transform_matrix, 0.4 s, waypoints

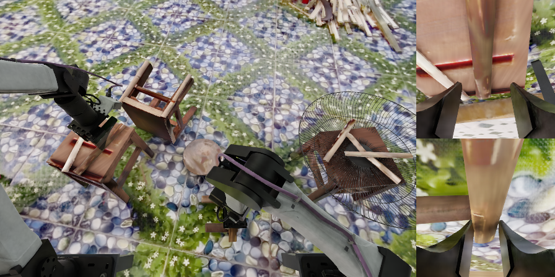R 120 -100 49, -1 -1 -100, -1 -100 1, 32. L 364 381 306, -1 -1 -100, -50 -87 1, 65. Camera 67 1 875, 47 0 -88, 0 -100 0
right matrix: 1.000 -0.012 -0.009 0.120 -0.012 -1.000 -0.015 -0.100 -0.009 0.015 -1.000 0.049; gripper: 0.032
left matrix: 0.868 -0.497 -0.008 0.364 -0.497 -0.868 -0.009 0.381 -0.003 0.012 -1.000 0.306; gripper: 0.065

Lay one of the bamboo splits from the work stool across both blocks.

right matrix: 1.000 0.002 -0.003 0.122 0.002 -1.000 0.006 -0.091 -0.003 -0.006 -1.000 0.049; gripper: 0.000
left matrix: 0.868 -0.497 -0.008 0.364 -0.497 -0.868 -0.009 0.381 -0.002 0.012 -1.000 0.306
